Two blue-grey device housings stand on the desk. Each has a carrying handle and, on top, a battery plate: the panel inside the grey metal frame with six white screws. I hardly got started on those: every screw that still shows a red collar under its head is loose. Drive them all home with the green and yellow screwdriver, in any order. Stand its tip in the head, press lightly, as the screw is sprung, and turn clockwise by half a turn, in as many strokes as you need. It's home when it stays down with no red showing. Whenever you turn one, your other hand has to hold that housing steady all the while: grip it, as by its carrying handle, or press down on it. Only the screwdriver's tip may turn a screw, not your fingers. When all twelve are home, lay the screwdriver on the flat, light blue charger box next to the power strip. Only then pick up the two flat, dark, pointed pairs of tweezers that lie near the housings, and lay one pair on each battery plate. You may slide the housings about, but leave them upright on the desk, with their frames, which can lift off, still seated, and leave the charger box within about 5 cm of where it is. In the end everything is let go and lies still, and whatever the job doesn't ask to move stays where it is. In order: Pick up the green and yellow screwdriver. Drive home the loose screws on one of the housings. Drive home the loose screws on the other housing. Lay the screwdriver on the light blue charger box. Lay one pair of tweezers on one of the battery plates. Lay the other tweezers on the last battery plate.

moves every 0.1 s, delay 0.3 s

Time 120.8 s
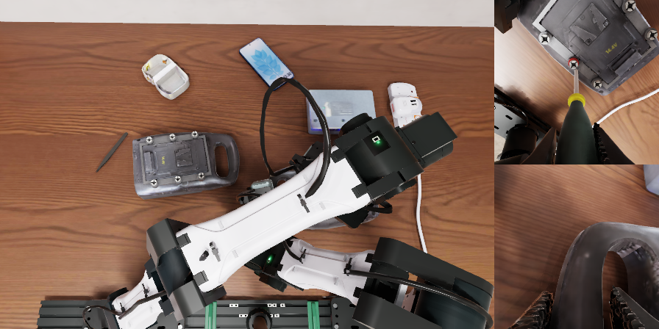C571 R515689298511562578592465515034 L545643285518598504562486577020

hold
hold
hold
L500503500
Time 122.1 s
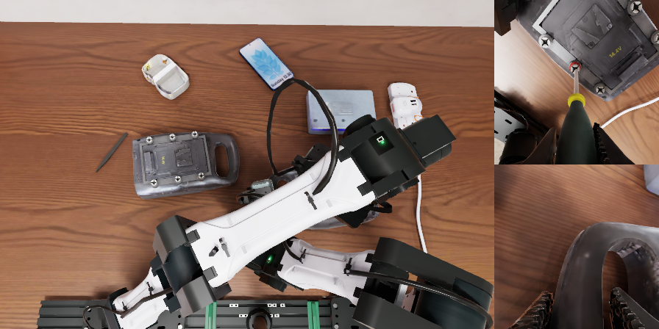C571 R515689298511562578592465515034 L546647285515599502562489578020

L496521499497499506490
L495523498497499506490
L495522498500523507490
L494522498503547507490
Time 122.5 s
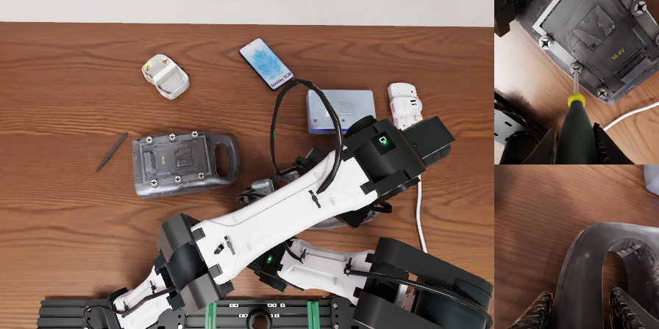C571 R515689298511562578592465515034 L546648285514599502562490578020

L494522498506567508490
L494522497507577508490
L494522498508581508490
L493522499508584508490
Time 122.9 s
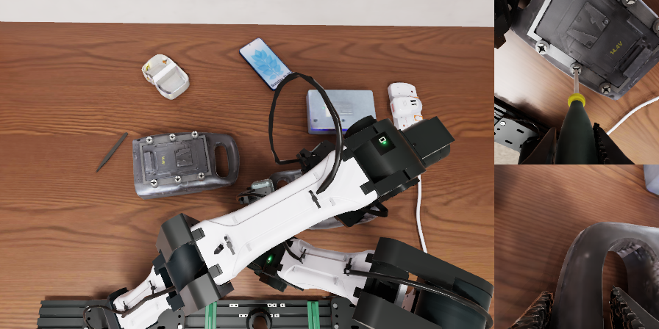C571 R515689298511562578592465515034 L546648285514599502573488568020

L493522499508585508490
L493522499508586508490
L494522499508586508490
L494522499508586508490
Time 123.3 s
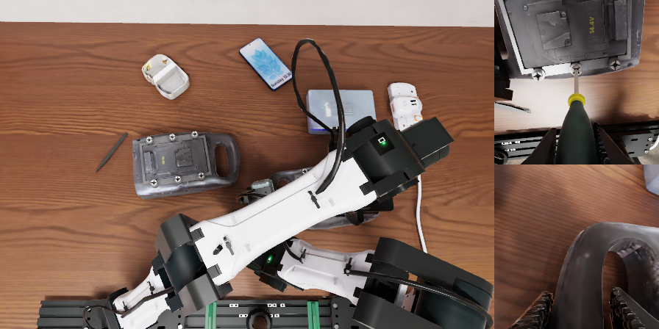C571 R515689298511562578592465515034 L546648284514599501598487489020

L494522499509586508490
L494522500509586508490
L494522500509586508490
L495522500508586508490
